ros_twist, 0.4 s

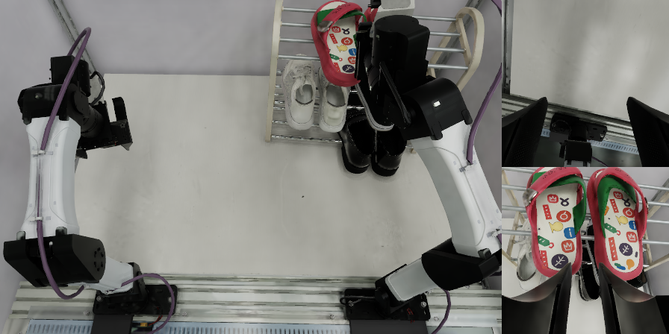R 382 -203 473, 96 -10 -26, -6 -98 16, 27. L 278 357 281, 41 12 -90, 27 -96 0, 86. Camera -170 26 975, 50 1 -86, 2 -100 0

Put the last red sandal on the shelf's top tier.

finished: true
